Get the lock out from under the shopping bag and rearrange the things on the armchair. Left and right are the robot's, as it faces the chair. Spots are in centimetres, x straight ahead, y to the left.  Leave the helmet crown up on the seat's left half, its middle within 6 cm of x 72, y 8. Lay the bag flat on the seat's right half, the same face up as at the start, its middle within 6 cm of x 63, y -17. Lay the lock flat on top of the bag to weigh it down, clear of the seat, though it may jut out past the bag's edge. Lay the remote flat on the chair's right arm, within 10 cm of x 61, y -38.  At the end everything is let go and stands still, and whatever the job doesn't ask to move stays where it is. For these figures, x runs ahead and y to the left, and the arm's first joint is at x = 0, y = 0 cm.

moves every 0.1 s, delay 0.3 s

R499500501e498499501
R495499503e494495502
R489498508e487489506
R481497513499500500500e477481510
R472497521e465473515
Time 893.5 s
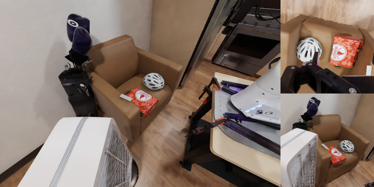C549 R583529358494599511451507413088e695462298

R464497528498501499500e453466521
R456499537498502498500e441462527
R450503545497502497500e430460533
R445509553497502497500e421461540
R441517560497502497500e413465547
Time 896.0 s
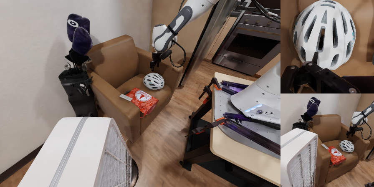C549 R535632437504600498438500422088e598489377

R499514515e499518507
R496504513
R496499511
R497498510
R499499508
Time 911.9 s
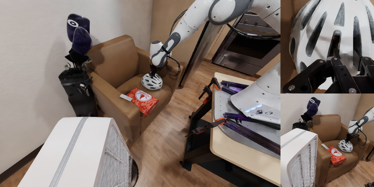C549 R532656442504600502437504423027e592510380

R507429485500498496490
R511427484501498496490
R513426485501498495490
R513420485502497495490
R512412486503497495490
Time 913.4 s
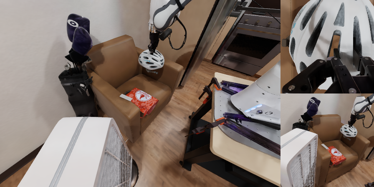C549 R527592446502599511443510418027e603473367

R523493543
R520493544
R518493544
R517493545
R511492531
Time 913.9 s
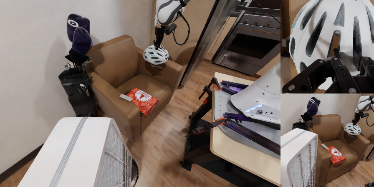C549 R539590462504599512444512418027e607474372

R510493532
R511494533
R512494537
R510494530
R507502522
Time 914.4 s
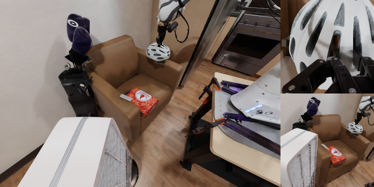C549 R545591476504599512444513418027e608480379

R502509513
R499513507
R499512505
R498508504
R498504504
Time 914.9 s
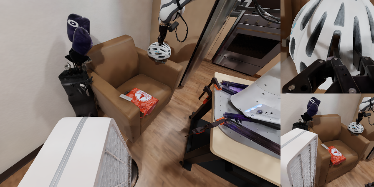C549 R549594486504599512444512418027e608486384

R497501504
R497500503
R497498503
R497499503
R497500503
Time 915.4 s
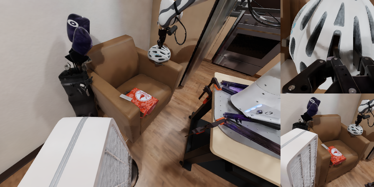C549 R550600486506599511444512418027e607491386

R497500503
R497499503
R497499503
R497499503
R497499503
R497499502
R498498502
R498498501
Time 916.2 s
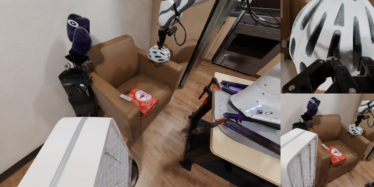C549 R550601486505599511444512418027e607492386

R499498500
R500498499
R500498499
R500498499
R500498499
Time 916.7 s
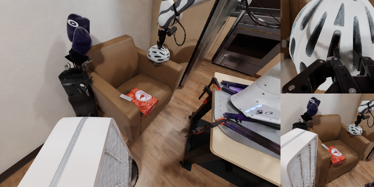C549 R549602487504599511444511418027e607492387

R501498499
R501498499
R501498499
R501498499
R501498499500500499514
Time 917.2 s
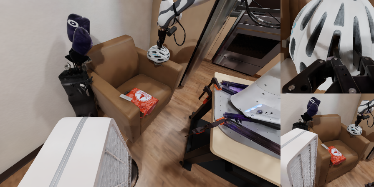C549 R549601487505599511444512418027e607492386

R501498499500500499506
R501498499500500500506
R502499498
R503502497
R503502496
R503502496
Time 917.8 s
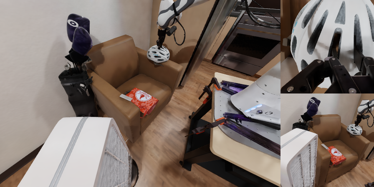C549 R548601488504599512444512418033e607492386

R503502496
R503502497
R502501497
R502500498
R501492498
R500485498
R498473493500499500512
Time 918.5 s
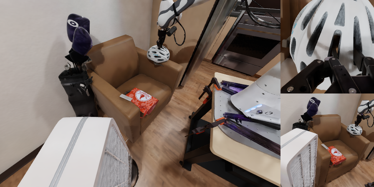C549 R549601487505599511444512418033e607492386

R496465487499498500512
R490474473498493501509
R485487461497488502500
R482500452496485503500
R486505462497488502500
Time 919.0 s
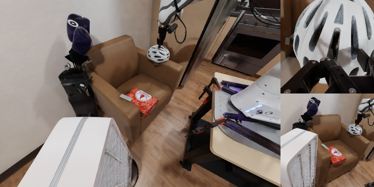C549 R548595486504599512444512418045e607488385

R485507463498488503500
R484507463498486504500
R481507458498484505500
R485504467499488504500
R485504466499488505500
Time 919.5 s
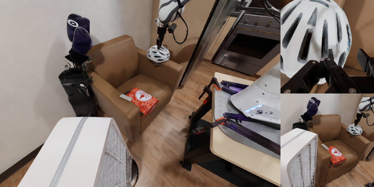C549 R543594472501600507457507410045e609481380

R484505465499487505500
R482508460498485506500
R485506468498489505500
R485508468498489505500
R484509468499488505500
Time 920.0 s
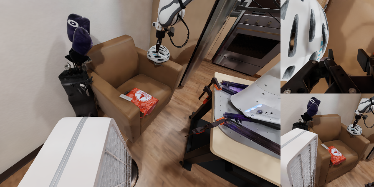C549 R538597459497600504473503404045e609477377

R482512464499487506500
R485509472499490505500
R485510471499491505500
R484512470500490505500
R482515466500489505500
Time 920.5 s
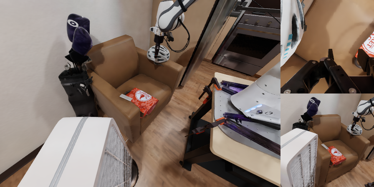C549 R533602445494600500488499401045e609474375

R485511473500492505500
R484513473500491504500
R483515473501490504500
R481519468501489505500
R483516476501492504500
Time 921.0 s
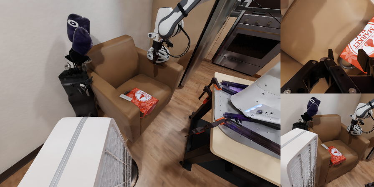C549 R528608432491600497500497400045e608474373

R482519475501491504500
R480522474501490504500
R477526470501489505500
R480522477501491504500
R479523476501491504500
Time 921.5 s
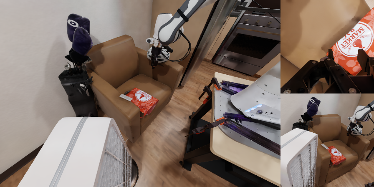C549 R525613420489599495511496401045e607474372

R478523476501490504500
R476526471501488505500
R479522478501491504500
R478523476501491504500
R477524475501490505500
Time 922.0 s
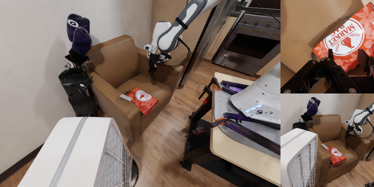C549 R520620408487599492523495403045e604477372

R475526470501488505500
R479522477501491505500
R478523475501491505500
R477524474500490505500
R475526469500489505500
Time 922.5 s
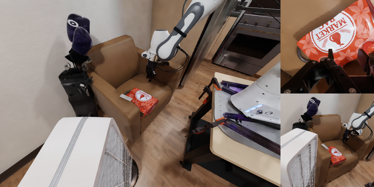C549 R516628396485598489535495406045e600481373

R477522477500491504500
R476523476501491505500
R474524475501490505500
R471527470500489506500
R473523477500491505500
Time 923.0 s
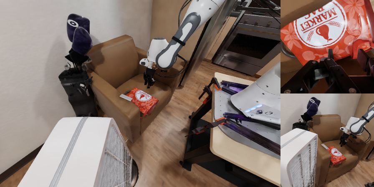C549 R513635385485598487545495411045e596486372

R471525476500491505500
R470526476500491505500
R469527473500490506500
R472524477500492505500
R473523480500492505500
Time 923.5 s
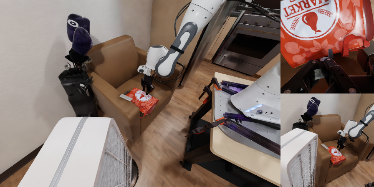C549 R509641373484597484556495417045e592491371

R475521484500493505500
R475519486500494505500
R477517488500495505500
R478516490501496505500
R479514493501497504500
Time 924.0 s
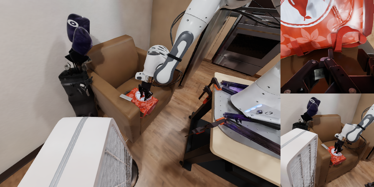C549 R505648363484597481564496423045e587497370

R480513494501497504500
R481512495501497504500
R481512496501497504500
R482512496500497504500
R483511498500498504500
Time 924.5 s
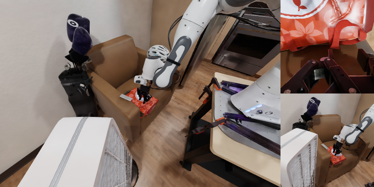C549 R502651358483597480568497427045e585501369

R484509500500499504500
R484508501501499503500
R485507502501500503500
R485506502501500503500
R486506502500500503500
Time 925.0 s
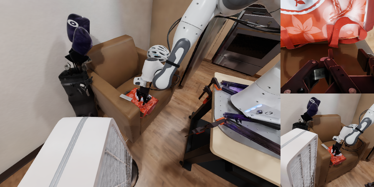C549 R501652357483596480570497428045e584503368

R488506502
R491506501
R494503500
R497501499
hold
